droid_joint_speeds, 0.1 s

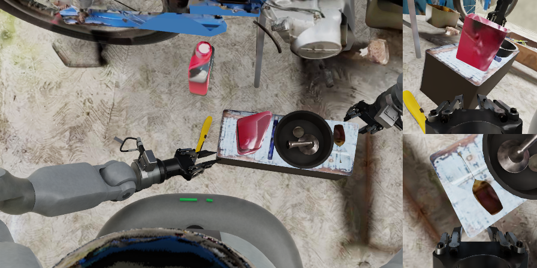R joints 15 43 -102 54 -19 39 -19, 445 -422 96, -5 18 -98, 56 82 12, 46. L joints 32 -53 67 -72 -59 -23 11, 328 -36 86, 35 -83 -43, -81 -50 31, 25. Camera 115 -12 1264, 23 2 -97, 7 -100 0

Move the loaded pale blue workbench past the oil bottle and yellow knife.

[0.03, -0.02, 0.01, 0.02, 0.00, 0.00, -0.02, 0.63, -0.02, 0.03, 0.00, -0.07, 0.00, 0.06, -0.05, 0.81]
